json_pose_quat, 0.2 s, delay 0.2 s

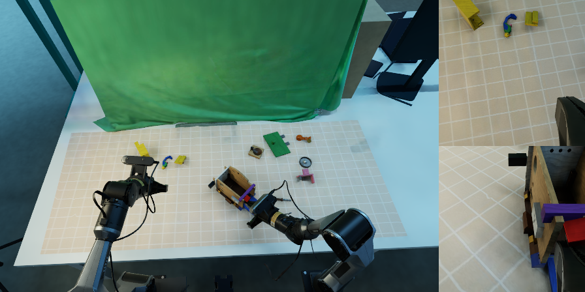R 271 -65 64, 62 62 -48, 71 -70 1, 0. L 276 258 252, 54 -7 -84, -14 -99 0, 0. Camera -112 33 1027, 56 0 -83, -2 -100 -2
{"right": {"position": [0.271, -0.065, 0.064], "rotation": [0.194, -0.794, -0.334, -0.470], "gripper": 0.000}, "left": {"position": [0.276, 0.258, 0.252], "rotation": [0.018, 0.956, -0.066, 0.284], "gripper": 0.000}}

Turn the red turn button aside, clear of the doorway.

{"right": {"position": [0.269, -0.063, 0.069], "rotation": [0.193, -0.794, -0.333, -0.470]}, "left": {"rotation": [0.018, 0.956, -0.065, 0.285]}}
